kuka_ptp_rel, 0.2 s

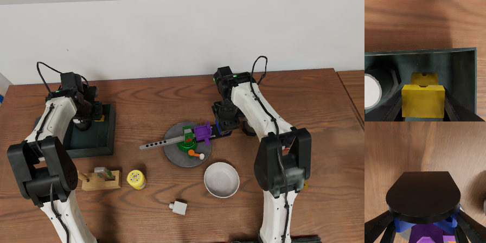R joints 10 125 109 -73 -1 91, 419 -172 112, 0 1 -100, -99 -16 -1, 60. L joints 9 130 106 -46 3 10, 518 321 81, 36 0 -93, -4 -100 -1, 36. Camera 55 -3 819, 48 -3 -88, -6 -100 -1

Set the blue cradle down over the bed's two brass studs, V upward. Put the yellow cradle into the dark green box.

R: PTP_REL {A1 0.01, A2 0.36, A3 0.28, A4 -0.14, A5 -0.18, A6 -0.22}
R: GRIP(47.8)
L: PTP_REL {A1 0.00, A2 0.54, A3 -0.33, A4 0.61, A5 -0.02, A6 0.00}
L: GRIP(24.3)
